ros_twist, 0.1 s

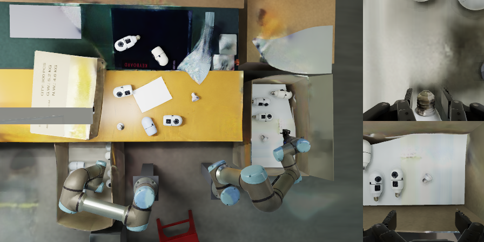R 307 -627 600, 0 1 -100, -100 1 0, 87. L -18 709 36, 0 0 -100, -100 1 0, 46. Camera 520 190 2660, -4 -8 -100, 0 -100 8

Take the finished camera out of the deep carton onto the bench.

right_twist: {linear: {x: 0.000, y: 0.000, z: 0.000}, angular: {x: 0.00, y: 0.00, z: 0.00}}
right_gripper: {position: 0.088}
left_twist: {linear: {x: -0.003, y: -0.007, z: 0.003}, angular: {x: 0.00, y: 0.00, z: 0.00}}
left_gripper: {position: 0.005}
